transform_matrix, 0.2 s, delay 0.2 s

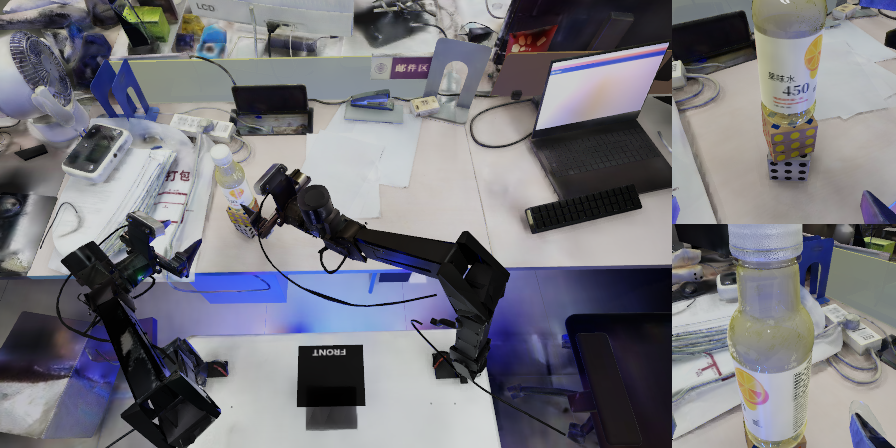R 333 139 230, 58 80 -17, 81 -59 0, 86. L 256 304 201, 79 -52 -32, -55 -84 2, 87. Camera -143 -30 951, 48 1 -88, -3 -100 -2
right matrix: 0.102 0.808 0.581 0.333 0.133 -0.590 0.797 0.139 0.986 -0.004 -0.167 0.230; gripper: 0.086
left matrix: 0.278 -0.545 0.791 0.256 -0.156 -0.838 -0.523 0.304 0.948 0.022 -0.318 0.201; gripper: 0.087

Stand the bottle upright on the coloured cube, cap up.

right matrix: 0.099 0.806 0.583 0.321 0.129 -0.591 0.796 0.122 0.987 -0.003 -0.163 0.238; gripper: 0.088
left matrix: 0.278 -0.545 0.791 0.256 -0.157 -0.838 -0.522 0.304 0.948 0.021 -0.319 0.201; gripper: 0.088
